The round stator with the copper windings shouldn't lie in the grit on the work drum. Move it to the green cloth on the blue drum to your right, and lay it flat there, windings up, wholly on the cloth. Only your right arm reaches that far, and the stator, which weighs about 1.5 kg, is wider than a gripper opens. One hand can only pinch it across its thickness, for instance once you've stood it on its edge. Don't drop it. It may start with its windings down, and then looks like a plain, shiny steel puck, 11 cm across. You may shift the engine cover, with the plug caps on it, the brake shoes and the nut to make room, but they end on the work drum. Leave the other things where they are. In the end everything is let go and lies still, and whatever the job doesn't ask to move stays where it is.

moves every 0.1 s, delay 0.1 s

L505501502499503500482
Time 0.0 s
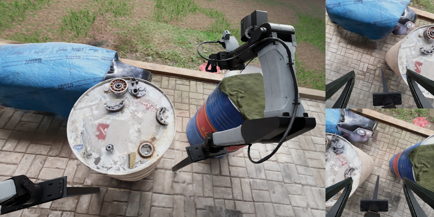C560 R571603363487589543597502525098 L368601309489588547597500523098

L509502504499506501482
L523505509497515502490
L534508514495522503500
L547515520493530504500
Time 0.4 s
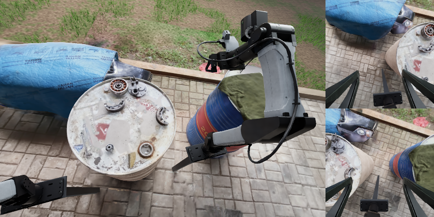C560 R571603363487589543597502525098 L372601311492588547599501514081

L553520522491534505500
L558524524491537506500
L559528525491537506500
L561532527492537506500
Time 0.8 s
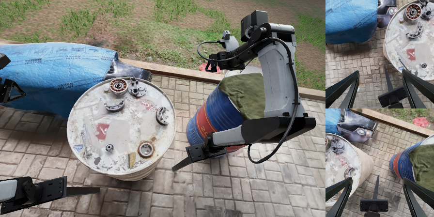C560 R571603363487589543597502525098 L391608318505592539597504477081

L562534529493538506500
L563538530494538506500
L563540531495537506500
L563540531496536505500
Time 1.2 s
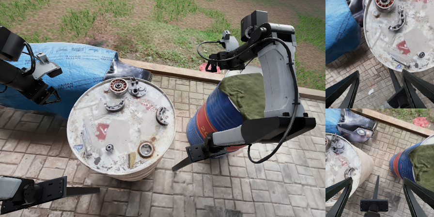C560 R571603363487589543597502525098 L413621326513596524579504439081

L562540531497536504500
L560544530497535503500
L558548528496534502500
L553551523496531501500
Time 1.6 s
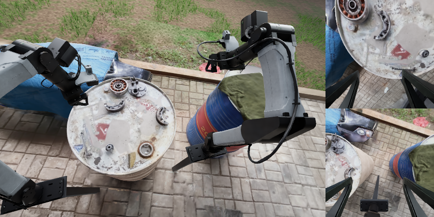C560 R571603363487589543597502525098 L432637335514598511552502415081

L549551519497527500500
L539544512498519499500
L532536510499512498500
L523524507500506497500
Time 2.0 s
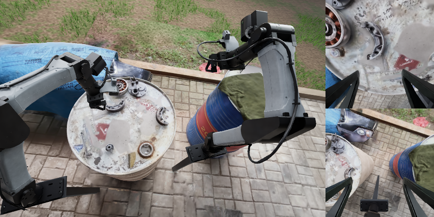C560 R571603363487589543597502525098 L446655340512599503529499404081

L517516506501503496500
L511509503500502497500
L508506500499502497500
L506507496497502498500
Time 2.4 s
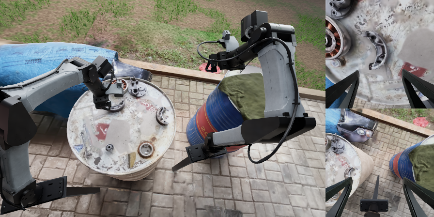C560 R571603363487589543597502525098 L450659343514599506527502404081

L505507495496502499500
L504507494496502499500
L504507494496502499500
L504505494497501499500
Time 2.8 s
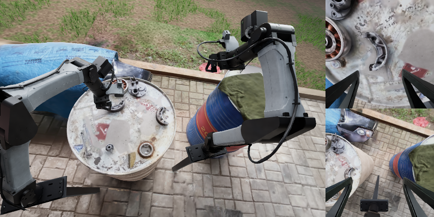C560 R571603363487589543597502525098 L450659343515599506526502404081

L503502495
L501501496
L499501497
L498501498
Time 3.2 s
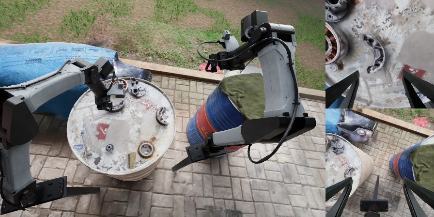C560 R571603363487589543597502525098 L451660342516599504525500403081

L498501499
L498501499
L498501499
hold
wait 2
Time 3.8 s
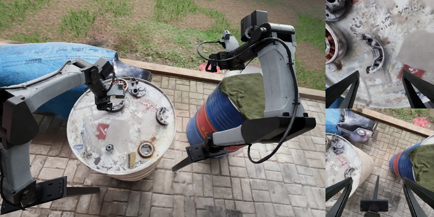C560 R571603363487589543597502525098 L451660342516599503525499403081

hold
L503509503
L506519504
L508528505
L511534506
L512533507501500499479
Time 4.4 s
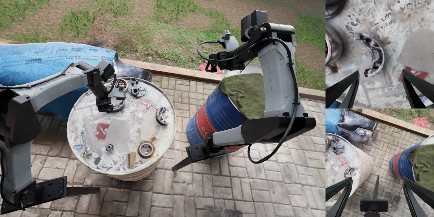C560 R571603363487589543597502525098 L452666342515599502525498403081

L512530508502500499479
L510522508503500499489
L509516508503499499500
L507509506502499499460
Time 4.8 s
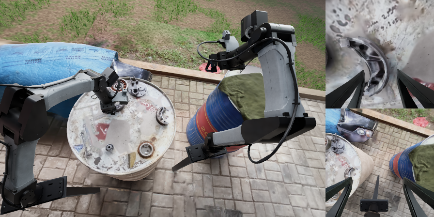C560 R571603363487589543597502525098 L454675342515599501524497403061

L505505506502499499460
L504503504502499499460
L502503502501499500467
L502503502501499500467
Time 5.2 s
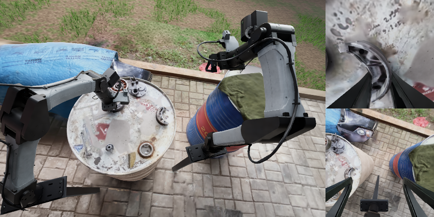C560 R571603363487589543597502525098 L455676343515599502525498403034

L502503502501499500467
L502503502
L502503502
L500497501
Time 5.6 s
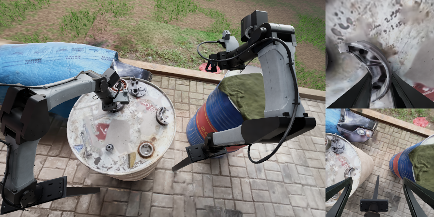C560 R571603363487589543597502525098 L455676343515599502526498403034

L499491501
L495485500
L491479498
L491479498
L493480498
L494480499
L493480499
L494480499
L494480499
L495480500
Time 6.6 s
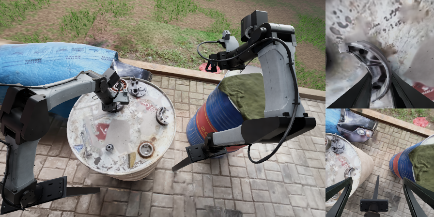C560 R571603363487589543597502525098 L454675343515599502525498403034

L497483502
L499489503
L501497502
L501502501
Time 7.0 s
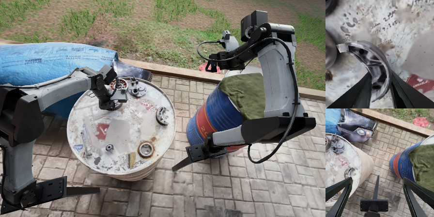C560 R571603363487589543597502525098 L453670343515599503525499403034

L502502501
L502502501
L501502501
L501502501
L501502501
L501502500
L501502500
L501502500
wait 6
L493500498499499500490
L484498496500497500490
L469497491499490500490
L456495487500483500490
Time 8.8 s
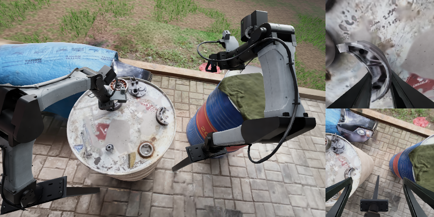C560 R571603363487589543597502525098 L451672342515599502526498404034

L454488488502478499490
L458484493506476499490
L462490495506477499490
L463499494505478500490
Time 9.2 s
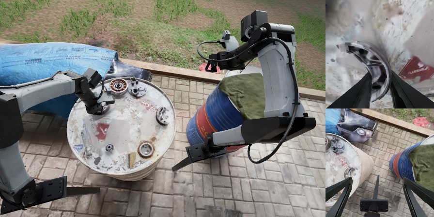C560 R571603363487589543597502525098 L437672336514599502545495411034

L467508495504484500490
L472511498505490501490
L483508502506495501490
L490503504506498501490
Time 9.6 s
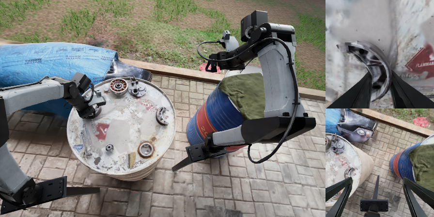C560 R571603363487589543597502525098 L428675333515599504558495418034

L491502503504498502490
L492502503504498502490
L492502503503498502527
L492502503503498502527
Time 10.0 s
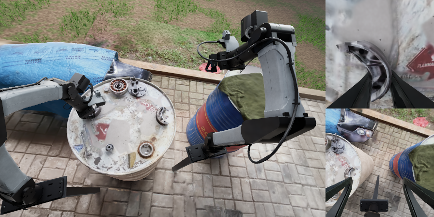C560 R571603363487589543597502525098 L428676333515599505558496419035

L491502503503499502524
L492502500502499503500
L493501498501499503500
L496499499
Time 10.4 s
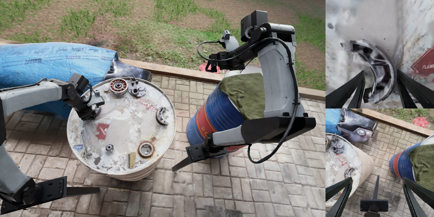C560 R571603363487589543597502525098 L426677334514599507559498419059

L498497500
L499496500
L500497500
hold
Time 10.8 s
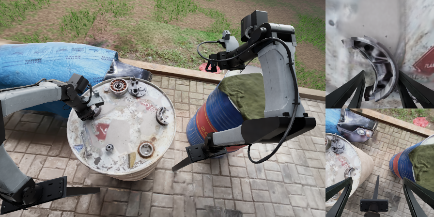C560 R571603363487589543597502525098 L425676334513599509559499419059

hold
hold
hold
R494503499 L500495498499500500515
R487506498502500500500 L499490498499500500515
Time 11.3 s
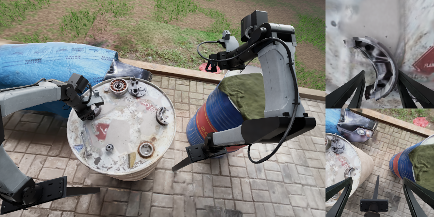C560 R571603363487589543597502525098 L425676334513599509559500419063

R470514494504501501500 L495475495499500500509
R458518492507502501500 L493460495
R444521491511504502500 L487445493
R438522494513507502500 L483437490
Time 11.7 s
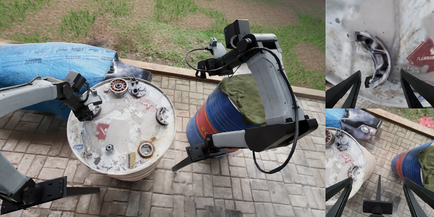C560 R558610359484589542595503531098 L424669332513599508560499420074

R435525498514509503500 L477438481499500499500
R435525503515512504500 L473442474
R435524506516514505500 L469449468497496499500
R433524507517514506500 L467452466497493498500
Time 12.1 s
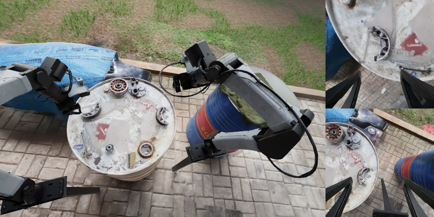C560 R535622352483586547594500535098 L416650330513598513562503422074

R431526508517514506500 L464458463499488496500
R430526508516513507500 L462461463500485495500
R429525509516512507500 L462468464500485494500
R429525509516511507500 L465478464498487494500
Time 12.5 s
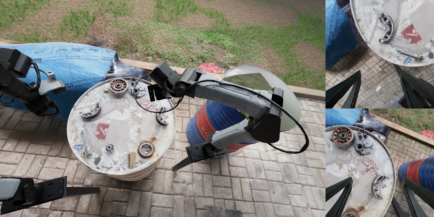C560 R511635349484581556595497532098 L402634320512597520574505433074

R427523511516510508500 L472488469496491494500
R423518513517509509500 L478493474496496495500
R423518518517508510500 L488497482497500495500
R424520520516507509500 L494498487497503496500
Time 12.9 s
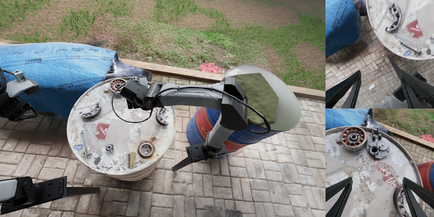C560 R487649349485575564596495528098 L390628312511597522583503444074

R432521526515506508500 L501500492498504496500
R438521530514506506500 L504500495498504496500
R454515534511505505500 L505500498499503497500
R466510536509504504500 L505500499499502497500
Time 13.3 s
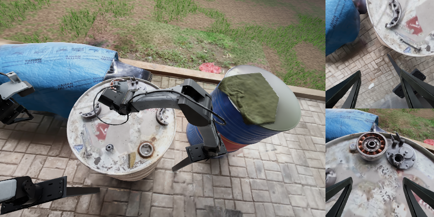C560 R465660354483568571597497525098 L388628310512597520582502443074

R482502531507503502500 L505500499499502497500
R492498529506503501500 L505500499499502497500
R498497520505503499500 L504500500499502497500
R499497512504502499500 L503500500
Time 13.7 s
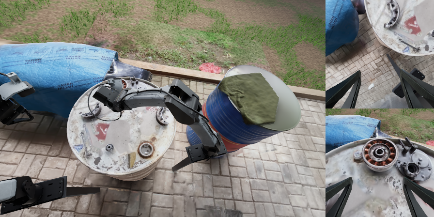C560 R458663362482565574597500524098 L389628309513597520582500442074

R499499507504501498500
R500499505504501498500
R500500505503502498500 L499500502
R500500505503502498500 L499500502
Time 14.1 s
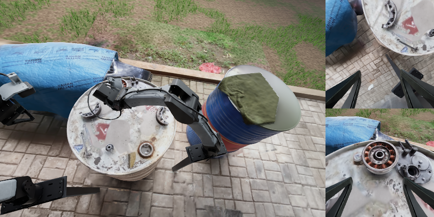C560 R458663363482565574597500524098 L389628309515597519581499441074

R501500504503502499500 L499500502
R503500503 L499499502
R502500502
R502500501
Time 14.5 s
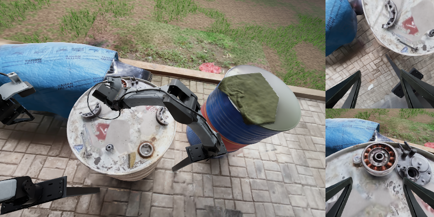C560 R457663364483563576597499523098 L389628309515597519581499441074

hold
hold
hold
R497512507500505500500
R494522515500510500500
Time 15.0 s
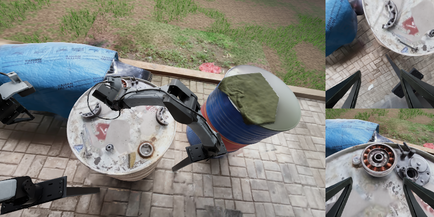C560 R458663364484562577598498522098 L389628309515597519581499441074

R493529521499512500500
R499531523499513499500
R505522519499509499500
R505512514499506500500
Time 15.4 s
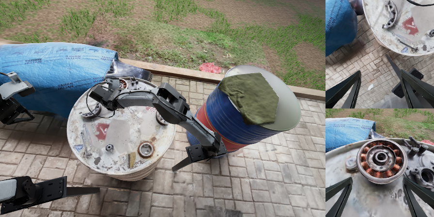C560 R454672370491562578599498513098 L389628309515597519581499441074

R504503508500504500500
R500498505
R500497503
R502499502
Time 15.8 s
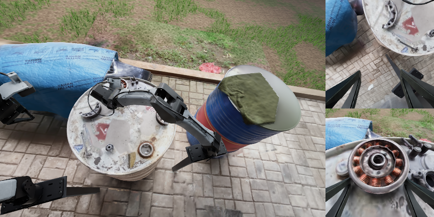C560 R455674373494562578599497510098 L389628309515597519581499441074

R502500504
R502500507
R501500509
R502500511
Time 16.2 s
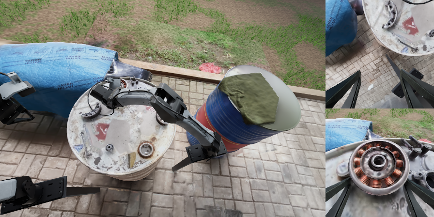C560 R455674373494562578600498510098 L389628309515597519581499441074

R502500510
R501500508
R501500507
R501500507
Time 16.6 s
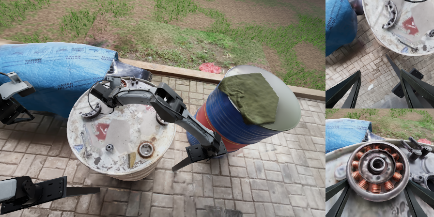C560 R455674375495562578600497509098 L389628309515597519581499441074

R501500507
R501500507
R501500507
R501500507
R500500507
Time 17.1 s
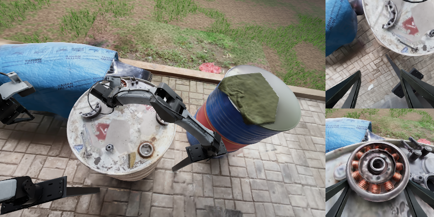C560 R455674375495562578600497509098 L389628309515597519581499441074

R500499507
R500499507499500502462
R500499507500500502462
R500499507500500502463
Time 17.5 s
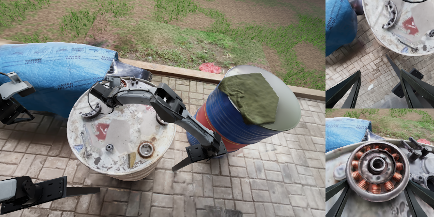C560 R455675375495562578600496509098 L389628309515597519581499441074

R500499506500500502463
R500499506500500502463
R500500499
R501500492500500500490
R502500482
R504500471
R509500459500494500490
R514499449498488500490
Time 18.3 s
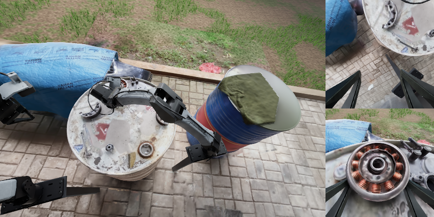C560 R455675374495560580600497509097 L389628309515597519581499441074

R518498444496481499465
R516497446496477498468
R512496453496473498471
R509495461498471498482
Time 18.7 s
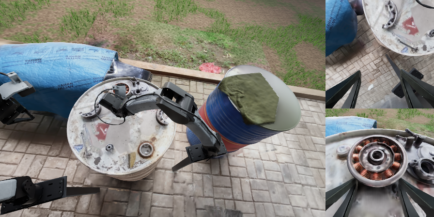C560 R462676362483561577597497524069 L389628309515597519581499441074

R506492470498470501500
R504492473498470502500
R500500500500500500500
R500500500500500500500
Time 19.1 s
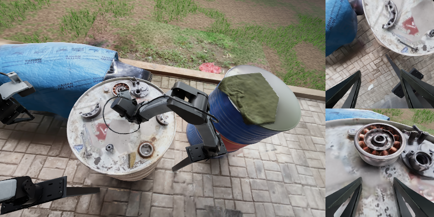C560 R467676355468562571589495545060 L389628309515597519581499441074

hold
R508502493
R506500493
R506500493
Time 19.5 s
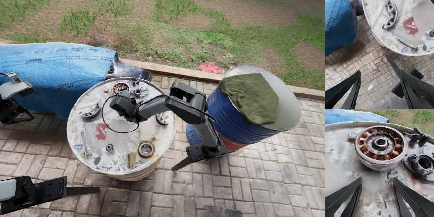C560 R466676357468561573590496543060 L389628309515597519581499441074

R506500493
R505500493
R502500494
R501500496
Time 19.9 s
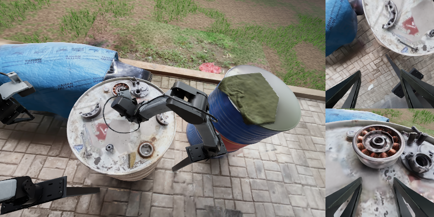C560 R467676356469561572590495543060 L389628309515597519581499441074

R500500498
hold
hold
hold
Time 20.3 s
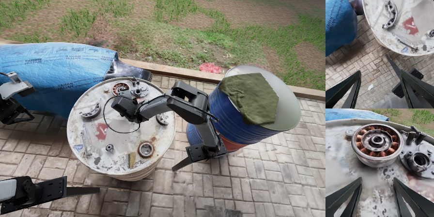C560 R468676356469562572590495543060 L389628309515597519581499441074

R497497500499501501538
R495493501499502501538
R491491506498508501520
R486489511498513502500
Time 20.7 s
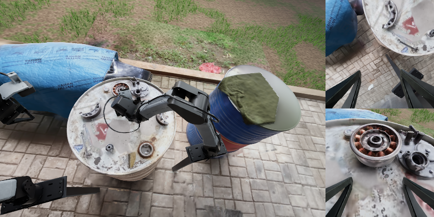C560 R469675356471563572591494541097 L389628309515597519581499441074

R483492518499515504500
R488503521500515503500
R498513518500511499500
R500514515500508498500
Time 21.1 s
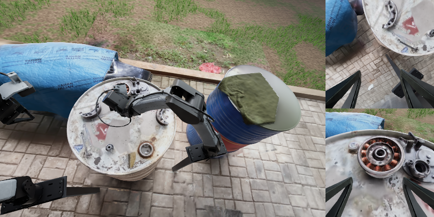C560 R462671359476564573595498532097 L389628309515597519581499441074

R500508514501505500500
R497502514503504502500
R495501515503503503500
R493501516503503503500
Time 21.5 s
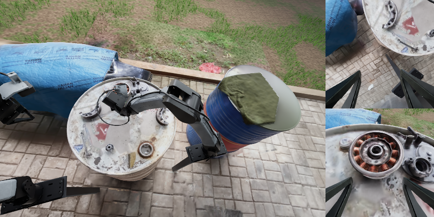C560 R464674361480566572595496529097 L389628309515597519581499441074

R492501518503503503500
R491501518503502502500
R492502516503502502500
R492503514503501501500
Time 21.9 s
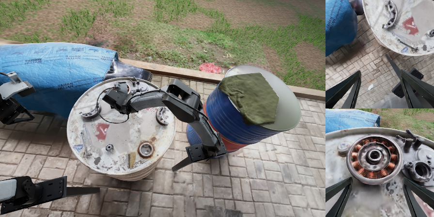C560 R463673364481566573596497528097 L389628309515597519581499441074

R493503512
R493503510
R493503509
R493502509502501502500
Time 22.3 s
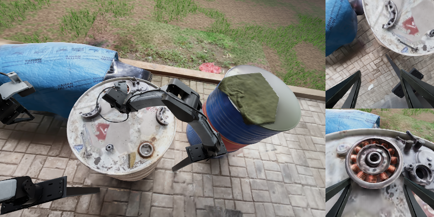C560 R463673365481565573596497528097 L389628309515597519581499441075

R493503509502501502500
R493503508502501502500
R495502507
R496500505
R497497504
